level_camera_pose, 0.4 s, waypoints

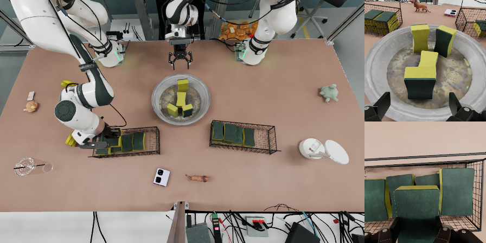R -389 799 203, 0 100 -1, -100 0 -4, 55. L -18 804 639, 5 62 -78, -99 -3 -10, 88. Camera 931, -1 94 34, 100 1 0
R403700301500600499400500496055 L495701410505562422401497490088

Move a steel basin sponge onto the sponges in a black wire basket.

R401702297500600500400500492015 L496703412510564424401500487088
